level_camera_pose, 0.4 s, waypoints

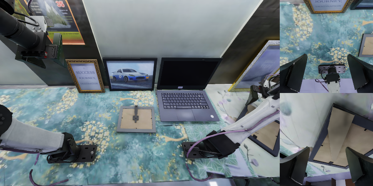R 689 485 298, 0 100 7, 88 3 -47, 78. L -346 240 337, 1 88 48, 100 -2 1, 87. Camera 555, 1 78 63, 100 -1 0
R672621325500600507588503453078 L414560334501588548600498501087

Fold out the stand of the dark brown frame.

R676624323500600505589502454078
